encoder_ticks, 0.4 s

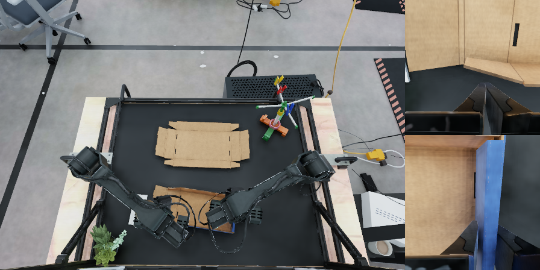R joints 26 125 95 -64 -2 124, -178 -104 34, -1 -8 -100, -15 -99 8, 9. L joints -36 114 83 -61 0 -119, -215 165 57, 1 2 -100, -13 -99 -2, 0. Camera -294 19 1025, 42 0 -91, 1 -100 0
2342,3467,3124,1320,2020,3459,9,1641,3344,2995,1357,2045,699,0

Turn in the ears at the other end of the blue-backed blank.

2342,3467,3124,1320,2020,3459,0,1682,3328,2966,1375,2042,739,0
